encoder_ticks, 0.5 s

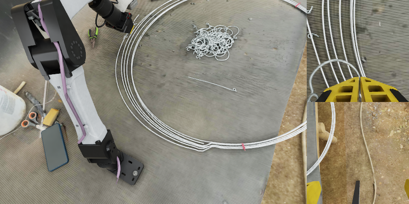R joints -13 77 96 -83 -6 -11, 276 -336 306, 46 0 -89, -1 -100 0, 94. L joints 27 124 106 -55 12 30, 452 480 96, 35 -5 -93, -9 -100 2, 1. Camera 53 14 568, 29 40 -87, 47 -85 -24
1898,2928,3146,1108,1983,1926,94,2352,3456,3258,1421,2183,2391,1

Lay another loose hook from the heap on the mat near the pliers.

1898,2928,3146,1108,1983,1926,94,2416,3567,3310,1502,2142,2284,0
